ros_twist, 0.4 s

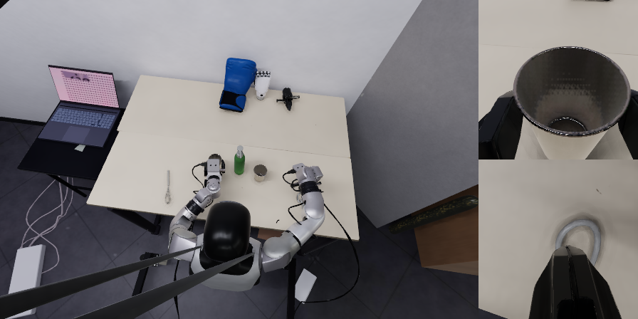R 313 -272 65, 3 7 -100, 44 -89 -5, 0. L 403 118 75, 94 11 -32, 12 -99 0, 58. Camera -96 -24 1053, 47 3 -88, 11 -99 2

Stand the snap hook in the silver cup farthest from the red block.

right_twist: {linear: {x: -0.011, y: -0.026, z: -0.008}, angular: {x: -0.11, y: 0.11, z: -0.06}}
right_gripper: {position: 0.000}
left_twist: {linear: {x: 0.001, y: 0.001, z: -0.020}, angular: {x: 0.01, y: -0.01, z: 0.01}}
left_gripper: {position: 0.017}
